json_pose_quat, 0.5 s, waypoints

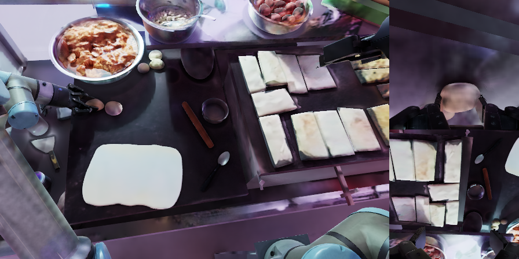R 376 -362 713, 45 1 -89, -2 100 0, 88. L 666 254 197, 17 -66 -73, 97 26 0, 48. Camera 89 2 1056, 43 -14 -89, -15 -99 8
{"right": {"position": [0.376, -0.362, 0.713], "rotation": [0.234, -0.012, 0.972, 0.003], "gripper": 0.088}, "left": {"position": [0.666, 0.254, 0.197], "rotation": [0.289, 0.568, 0.738, -0.223], "gripper": 0.048}}

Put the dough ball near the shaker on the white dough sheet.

{"left": {"position": [0.666, 0.253, 0.207], "rotation": [0.288, 0.572, 0.735, -0.224], "gripper": 0.008}}
